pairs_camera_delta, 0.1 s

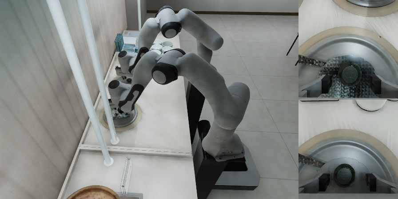R -170 -186 1602, 9 52 85, 98 11 -17, 61. L -209 60 1354, 1 54 84, 99 -12 7, 61. Camera 1031, -1 -71 -70

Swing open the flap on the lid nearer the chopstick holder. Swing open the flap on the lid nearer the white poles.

R: position x=-5 y=+9 z=+13 rotation rx=-0.1 ry=-1.4 rz=+0.7 grip=+1 | L: position x=-1 y=+4 z=+14 rotation rx=+0.9 ry=-1.3 rz=+0.8 grip=+1
